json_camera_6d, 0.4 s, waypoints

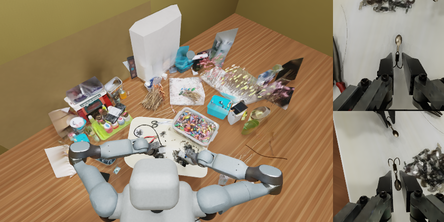R 74 365 1355, -55 27 79, 40 -75 53, 12. L -22 347 1391, 47 44 77, 17 81 -56, 13. Camera 1370, 0 -57 -82
{"right": {"position": [0.074, 0.365, 1.355], "rotation": [-0.739, -0.601, -0.305, 0.396, -0.753, 0.526], "gripper": 0.012}, "left": {"position": [-0.022, 0.347, 1.391], "rotation": [0.867, -0.393, -0.305, 0.167, 0.808, -0.565], "gripper": 0.013}}

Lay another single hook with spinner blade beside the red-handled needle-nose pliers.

{"right": {"position": [0.074, 0.365, 1.355], "rotation": [-0.738, -0.602, -0.304, 0.397, -0.752, 0.526], "gripper": 0.000}, "left": {"position": [-0.020, 0.358, 1.400], "rotation": [0.869, -0.388, -0.306, 0.163, 0.810, -0.563], "gripper": 0.000}}
